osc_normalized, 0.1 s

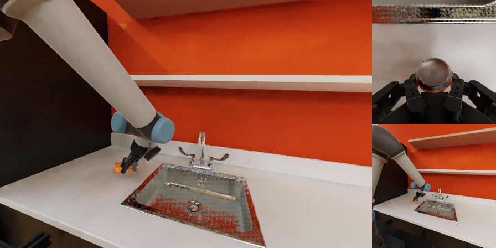R 516 77 63, 0 50 -87, -100 0 0, 53. Camera 19 -328 385, 95 26 -17, 27 -96 5

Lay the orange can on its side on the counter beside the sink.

[0.000, 0.000, -0.022, 0.054, -0.003, 0.004, 0.71]
